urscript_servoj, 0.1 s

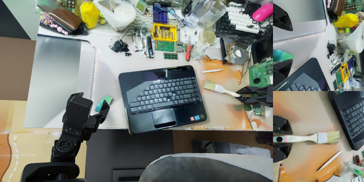R joints -61 -91 101 -98 -34 -4 40, 311 -396 23, 17 49 -86, 95 -32 0, 19. L joints 57 6 13 -157 0 47 -22, 257 239 88, 71 -21 -67, -29 -96 0, 70. Camera 141 212 707, 23 -19 -95, 1 -98 20
servoj([-1.0666, -1.5826, 1.7583, -1.7162, -0.5975, -0.0747, 0.6898]) # right
rq_move(203) # right
servoj([0.9964, 0.1035, 0.2349, -2.7477, -0.0075, 0.8206, -0.3926]) # left
rq_move(61) # left

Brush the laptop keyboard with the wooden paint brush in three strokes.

servoj([-1.0578, -1.5653, 1.7668, -1.6907, -0.5982, -0.0916, 0.6801]) # right
rq_move(139) # right
servoj([1.0598, 0.1104, 0.1819, -2.7243, -0.0207, 0.7465, -0.3534]) # left
